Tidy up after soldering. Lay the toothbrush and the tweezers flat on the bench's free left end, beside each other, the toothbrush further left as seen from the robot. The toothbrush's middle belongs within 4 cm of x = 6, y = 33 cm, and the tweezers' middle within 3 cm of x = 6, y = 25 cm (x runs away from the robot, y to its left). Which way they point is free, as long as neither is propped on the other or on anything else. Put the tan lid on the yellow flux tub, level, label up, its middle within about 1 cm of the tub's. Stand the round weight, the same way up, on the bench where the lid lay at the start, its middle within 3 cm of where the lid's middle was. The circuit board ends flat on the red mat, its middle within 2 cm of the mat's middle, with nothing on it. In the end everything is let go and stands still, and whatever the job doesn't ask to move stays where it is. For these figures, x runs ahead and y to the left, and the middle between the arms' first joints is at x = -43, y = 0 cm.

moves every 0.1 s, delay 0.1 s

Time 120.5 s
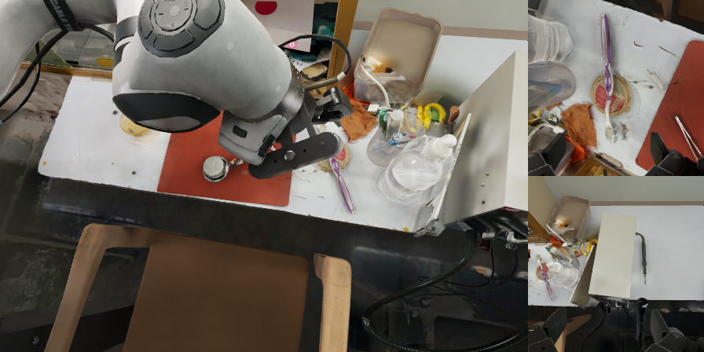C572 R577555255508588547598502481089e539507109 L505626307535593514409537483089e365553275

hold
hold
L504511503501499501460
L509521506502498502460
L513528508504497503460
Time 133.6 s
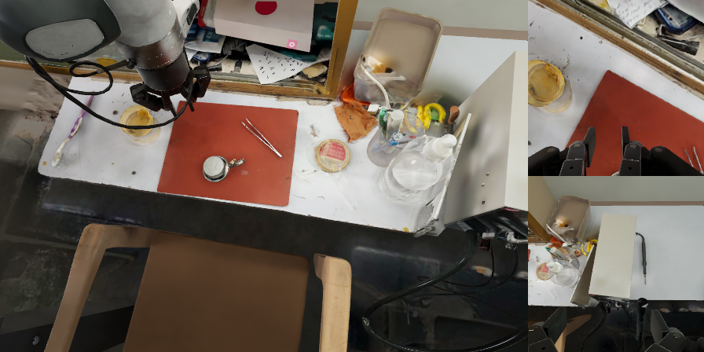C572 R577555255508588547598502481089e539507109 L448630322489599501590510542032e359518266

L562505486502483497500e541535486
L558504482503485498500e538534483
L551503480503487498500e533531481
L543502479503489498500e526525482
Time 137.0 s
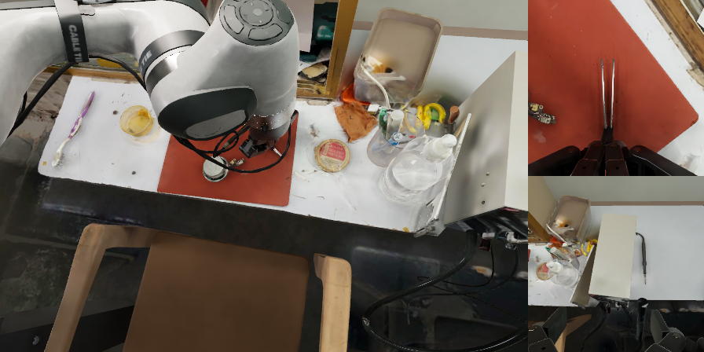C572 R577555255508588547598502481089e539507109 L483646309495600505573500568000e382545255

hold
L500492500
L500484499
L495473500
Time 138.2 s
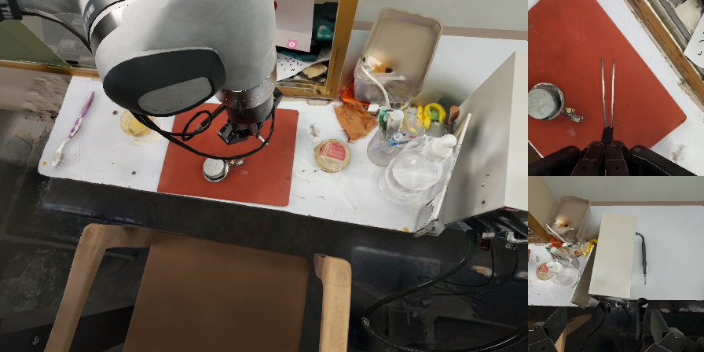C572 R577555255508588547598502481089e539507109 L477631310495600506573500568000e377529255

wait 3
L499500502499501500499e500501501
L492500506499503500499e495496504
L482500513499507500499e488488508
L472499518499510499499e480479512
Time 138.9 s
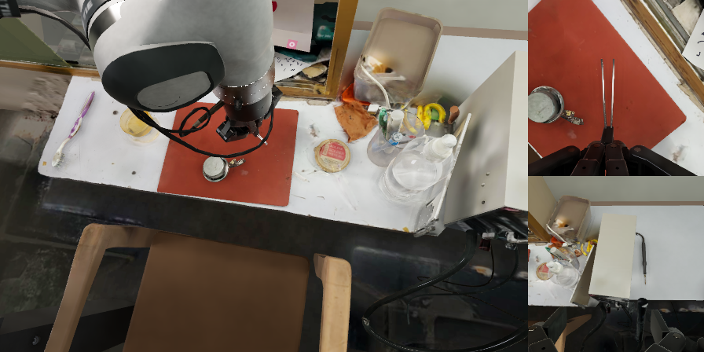C572 R577555255508588547598502481089e539507109 L475631311495600505576501566000e375528256

L464497521499513498499e473472513
L456498520499515498499e468468512
L449499517500517498499e464466510
L444499513500519498499e460464507
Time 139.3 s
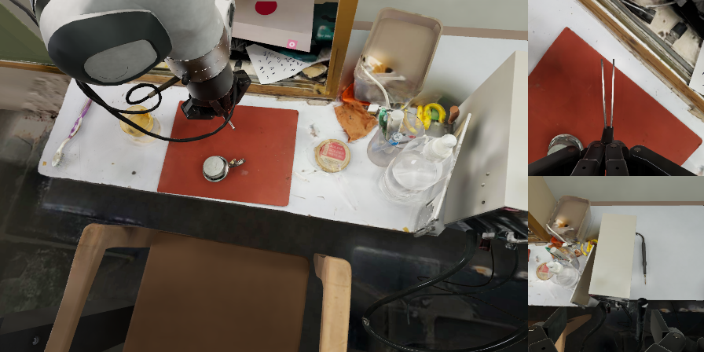C572 R577555255508588547598502481089e539507109 L460630320498600504587500549000e365518261

L439499509501520498499e458464503
L436499505501521498499e458464498
L434502498501521498499e458466493
L433503492501521499499e461468489
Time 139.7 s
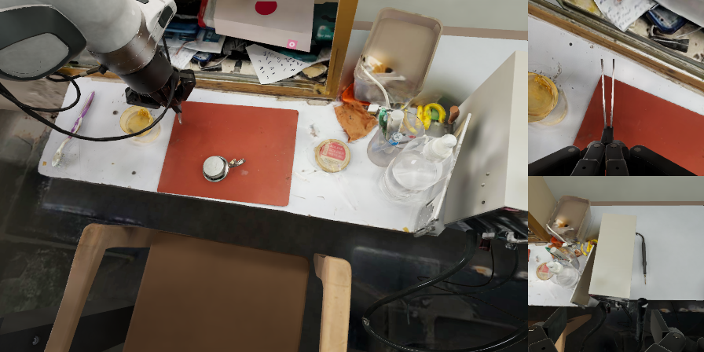C572 R577555255508588547598502481089e539507109 L435630324501600505598498521000e349505262

L435504488502520500499e464471486
L438504485502518500499e468475483
L444505482502517500499e473478482
L450505482501515501499e478482483
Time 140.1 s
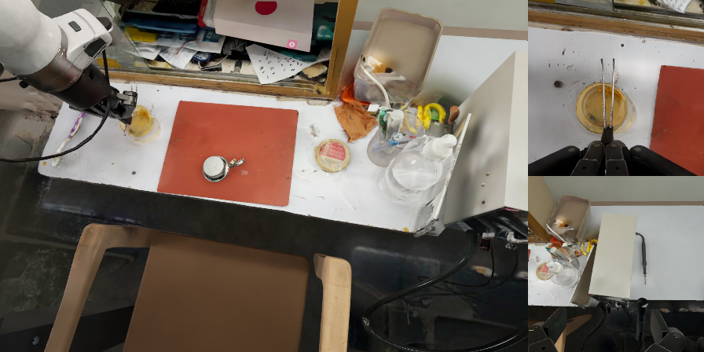C572 R577555255508588547598502481089e539507109 L409632320502600506600498492000e336494257

L460505483501511501499e484486485
L471503487501508501499e489490488
L483502492501505500499e493494492
L493500496e497497496
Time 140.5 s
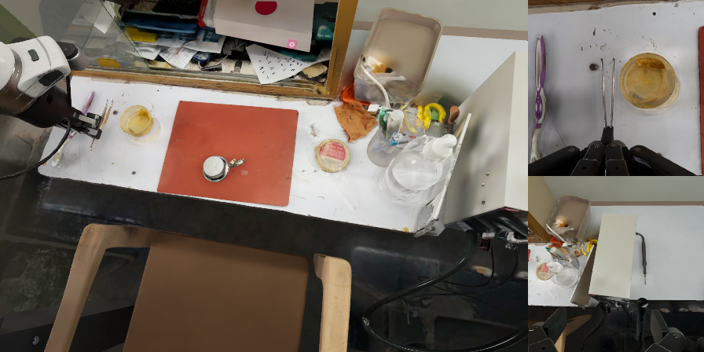C572 R577555255508588547598502481089e539507109 L394634314502600507597500478000e330489252

hold
hold
hold
hold
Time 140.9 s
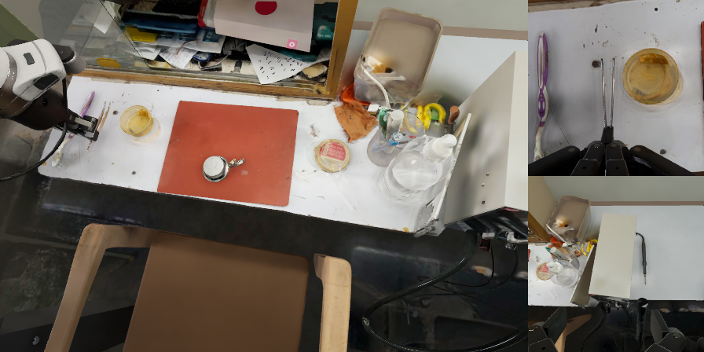C572 R577555255508588547598502481089e539507109 L393634313502600507597500477000e329489252

L495510505
L492520511
L494528512
L499527509
L501515503
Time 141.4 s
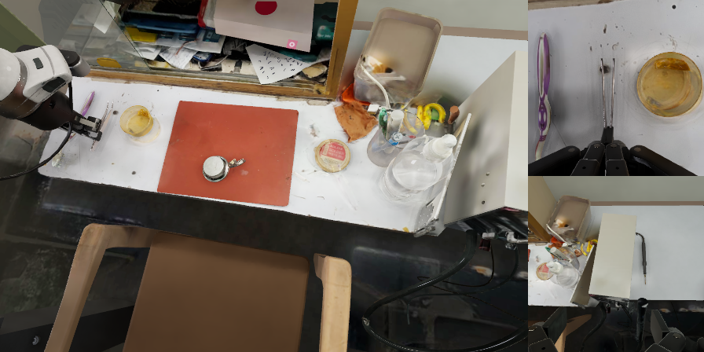C572 R577555255508588547598502481089e539507109 L390642316502600506597500477000e329492257

L501507502
L500504502
L500505501
L501504501500500500519
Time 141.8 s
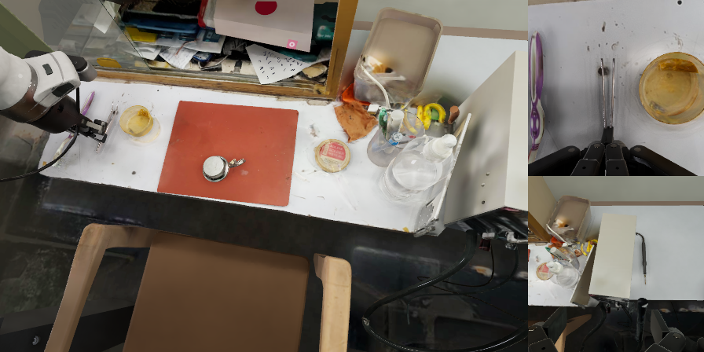C572 R577555255508588547598502481089e539507109 L390645317502600507597500477000e330495259

L501502501500500500519
L501501501500500500516
L500501500500500500507
hold
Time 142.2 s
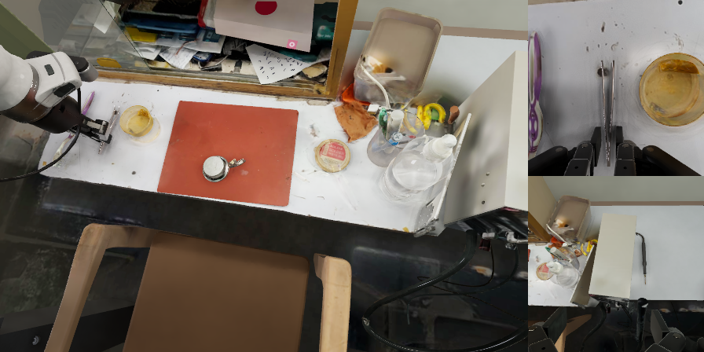C572 R577555255508588547598502481089e539507109 L390645317502600507597500477020e330495260

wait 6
L501493500
L501485500
L505473498500500500533
L507467496499500501533
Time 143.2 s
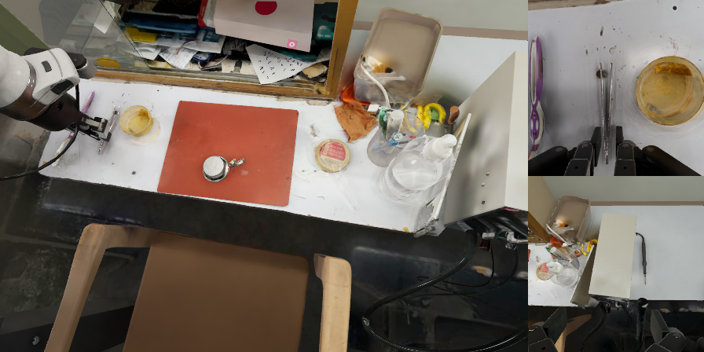C572 R577555255508588547598502481089e539507109 L391642318502600507597500477021e330493258

L513470495499500501540
L515475495499500500540
L509488497499500500540
L500497498499500500538
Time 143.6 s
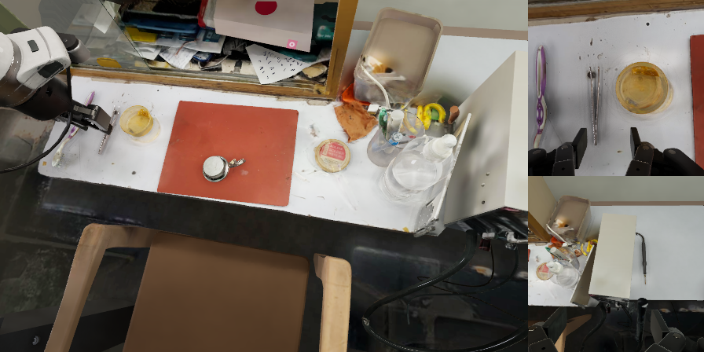C572 R577555255508588547598502481089e539507109 L396631316502600507597500477055e330489251

L498501500500500500529
L500500500500501500521
L500500499500501500511
hold
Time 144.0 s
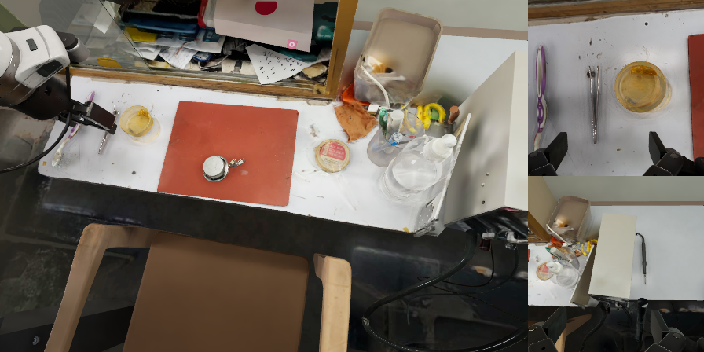C572 R577555255508588547598502481089e539507109 L396631316502600507597500477088e330489251

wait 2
L505499501e501501501
L519498504501504499500e504504506
L540496508502508497500e510510513
L560496510503511496500e517516519
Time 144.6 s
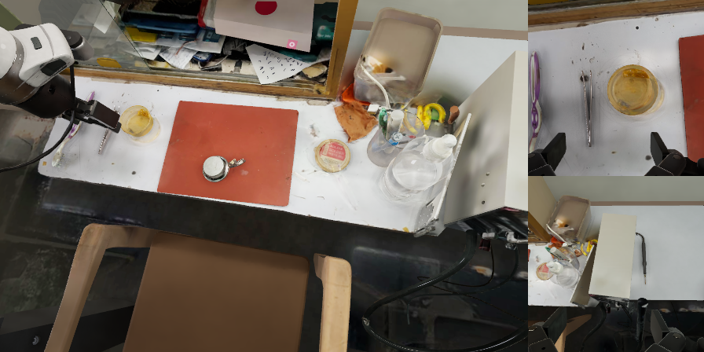C572 R577555255508588547598502481089e539507109 L401630317503600508596499472089e331490253

L573495511503514495500e523522522
L584495509504516495500e529527523
L591496506505516495500e535532521
L596498501506516495500e540537519
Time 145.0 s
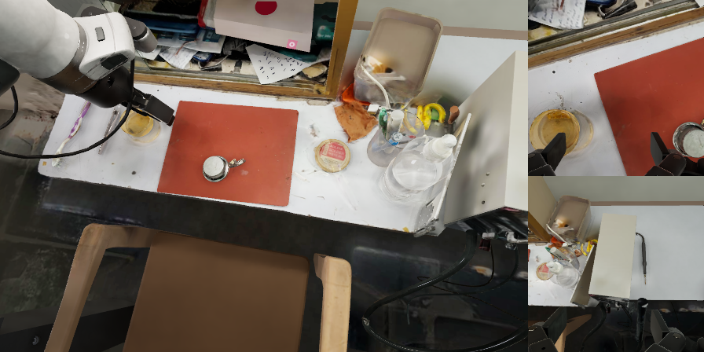C572 R577555255508588547598502481089e539507109 L433628320514598512588494452089e341499260

L598501494507517495500e544541514
L595503489507516496500e545543508
L589506485507514496500e545545502
L582507482507513496500e543545496
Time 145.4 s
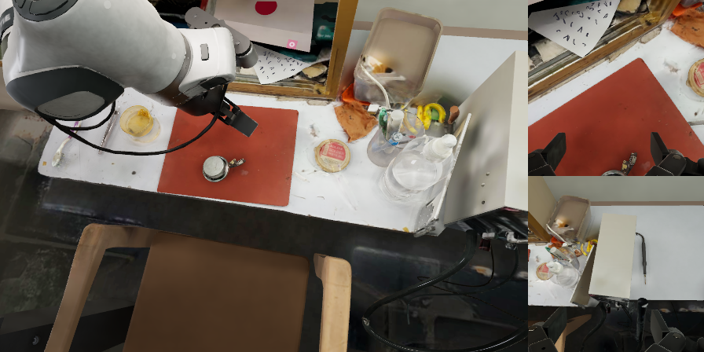C572 R577555255508588547598502481089e539507109 L473628316525595517573493432089e357515265

L572509480507512496500e539544492
L562510478507510498500e535541488
L551510479506508498500e530537486
L540509482505507499500e524531486
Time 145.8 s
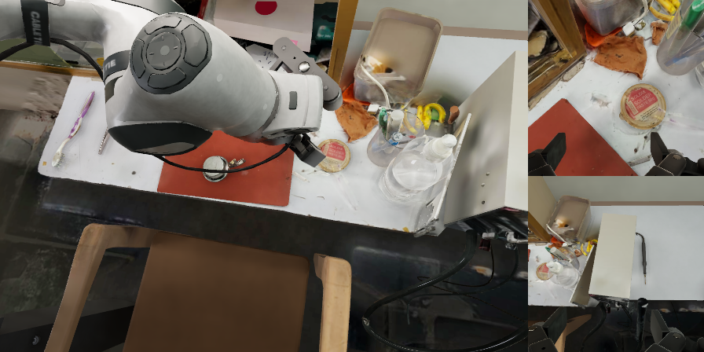C572 R577555255508588547598502481089e539507109 L501632306533592521559497420089e373531262

L527507488504505499500e516523490
L515504495503502500500e509514494
L506500499e503505498
L501498501
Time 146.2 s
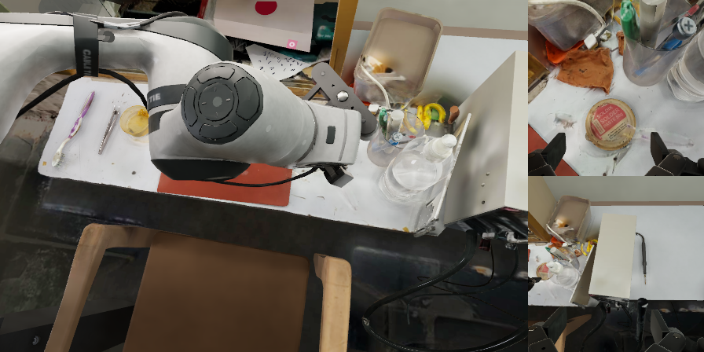C572 R577555255508588547598502481089e539507109 L511635301535591523554500416089e379540258

hold
hold
hold
L504507502
L508515505
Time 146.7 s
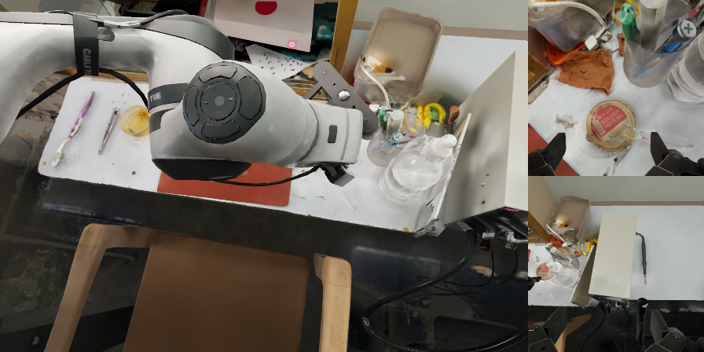C572 R577555255508588547598502481089e539507109 L512635301535591523554501416089e380542258

L512522506
L512522505
L509517504
L506514503
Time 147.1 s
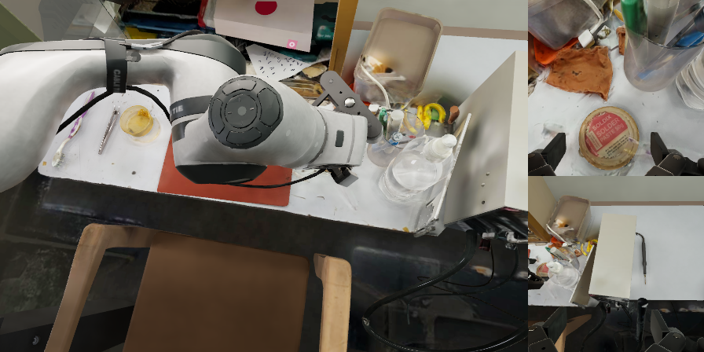C572 R577555255508588547598502481089e539507109 L515644304535591523554500416089e383552256

L503509502
L502505501
L501500500500500500460
L501500500500500500460
